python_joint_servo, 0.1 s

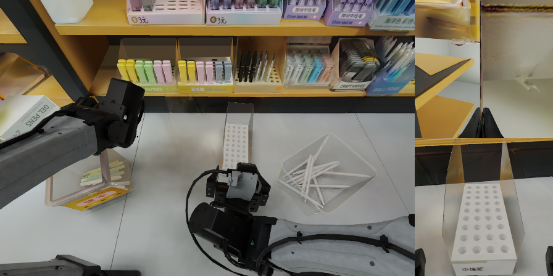R joints 70 92 33 8 70 50, 246 -58 92, 96 -12 -27, -12 -99 1, 98. L joints -15 85 56 -32 -85 117, 319 360 230, 31 95 -8, -95 31 -3, 2. Camera 25 20 581, 56 0 -83, 0 -100 0
right.servo_j([1.227, 1.613, 0.570, 0.134, 1.213, 0.872])
right.gripper.move(0.098)
left.servo_j([-0.269, 1.487, 0.974, -0.556, -1.480, 2.042])
left.gripper.move(0.002)

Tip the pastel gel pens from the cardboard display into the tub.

left.servo_j([-0.261, 1.416, 0.959, -0.530, -1.463, 1.960])
left.gripper.move(0.000)
